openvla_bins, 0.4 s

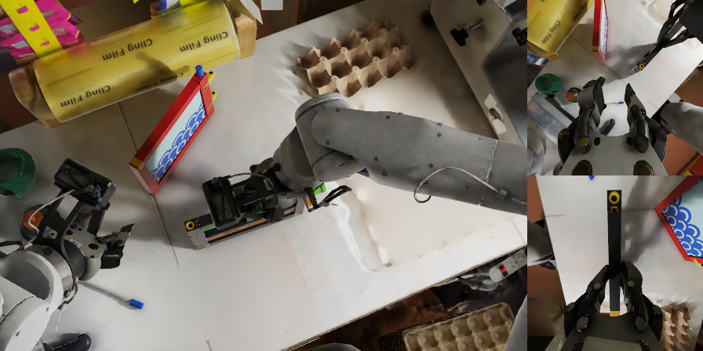R -25 52 942, -47 42 78, -33 -90 29, 19. L -214 70 825, 29 -31 90, 89 44 -14, 32. Camera 1063, 0 -30 -95

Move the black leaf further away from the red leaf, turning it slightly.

151 107 111 127 135 151 8 128 128 128 128 128 128 68
